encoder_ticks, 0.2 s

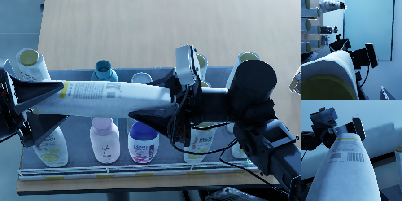R joints 21 90 68 23 -65 17, 334 -5 328, 6 100 -2, 95 -6 -31, 59. L joints -5 75 55 20 64 -87, 330 124 336, 37 -93 1, -3 0 100, 84. Camera 5 1 872, 52 -4 -85, -1 -100 4
2282,3075,2827,2305,1306,2242,59,1991,2897,2673,2275,2777,1059,84

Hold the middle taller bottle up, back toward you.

2283,3061,2822,2319,1306,1853,18,1986,2888,2654,2259,2733,1063,85
